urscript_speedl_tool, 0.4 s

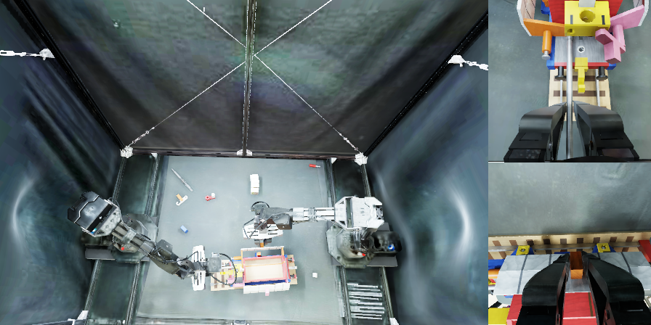R 99 1144 204, 2 97 -24, 100 0 7, 12. L -92 1150 110, 54 84 4, 8 0 -100, 7. Camera 1235, 2 89 45, 100 -2 0

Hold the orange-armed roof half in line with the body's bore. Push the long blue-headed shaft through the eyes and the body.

speedl(in_tool([0.000, 0.000, 0.000, 0.00, 0.00, 0.00]), a=5) # right
rq_move(255) # right
speedl(in_tool([0.013, 0.001, 0.012, -0.01, 0.00, 0.01]), a=5) # left
rq_move(255) # left
